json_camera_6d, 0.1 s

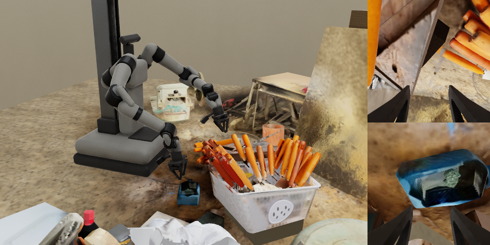R -13 262 1641, 21 94 27, 33 -33 88, 43. L 220 42 1810, 31 94 10, -18 -5 98, 45. Camera 941, 0 -94 -34
{"right": {"position": [-0.013, 0.262, 1.641], "rotation": [-0.920, 0.091, 0.382, 0.334, -0.331, 0.883], "gripper": 0.043}, "left": {"position": [0.220, 0.042, 1.810], "rotation": [-0.932, 0.327, -0.155, -0.180, -0.049, 0.982], "gripper": 0.045}}

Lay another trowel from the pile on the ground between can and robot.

{"right": {"position": [-0.035, 0.248, 1.615], "rotation": [-0.920, 0.079, 0.383, 0.338, -0.331, 0.881], "gripper": 0.044}, "left": {"position": [0.215, 0.043, 1.851], "rotation": [-0.916, 0.304, -0.263, -0.297, -0.070, 0.952], "gripper": 0.046}}
